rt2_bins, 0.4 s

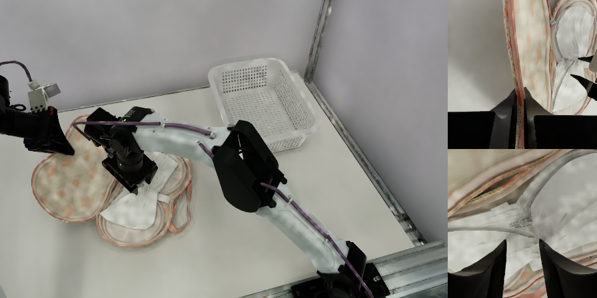R 359 85 50, 28 20 -94, 60 -80 1, 40. L 457 237 128, 27 -58 -77, -45 -78 43, 5. Camera -122 -15 724, 62 -16 -77, -26 -97 0

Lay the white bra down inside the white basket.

0 128 129 121 128 128 128 133 128 129 128 129 128 129 255
